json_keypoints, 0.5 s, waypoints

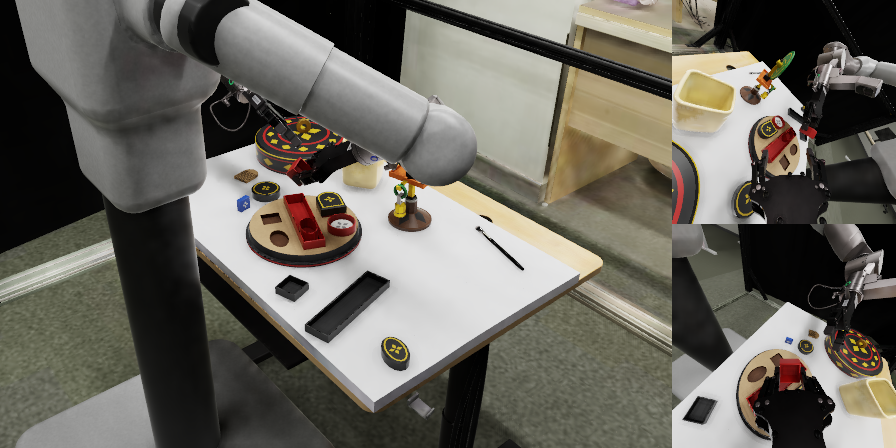R 297 6 144, -31 77 -56, 85 49 20, 35. L 351 134 151, 3 -93 -36, -66 -29 69, 70. Camera -359 -932 783, 51 66 -55, 79 -61 0
{"right": {"points": [334.8, -86.6, 211.3, 273.6, -8.1, 138.7, 320.6, 19.1, 149.7]}, "left": {"points": [346.8, 246.3, 194.0, 321.2, 121.4, 182.0, 380.5, 147.4, 119.9]}}

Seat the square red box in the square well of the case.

{"right": {"points": [312.7, 0.1, 223.7, 272.1, 31.7, 114.9, 284.3, 47.5, 116.7]}, "left": {"points": [394.3, 292.4, 201.8, 342.8, 194.3, 137.4, 427.0, 210.1, 109.1]}}
